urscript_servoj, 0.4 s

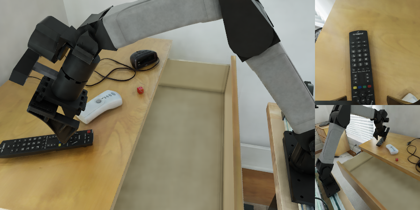R joints 6 130 110 -36 -9 -10, 534 73 56, 53 21 -82, 33 -94 -3, 74. Camera 224 441 476, 20 -75 -63, -97 -25 0
servoj([0.0996, 2.2732, 1.9137, -0.6295, -0.1611, -0.1814])
rq_move(0)

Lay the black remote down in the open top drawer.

servoj([0.1150, 2.3341, 2.0101, -0.5920, -0.1967, -0.2403])
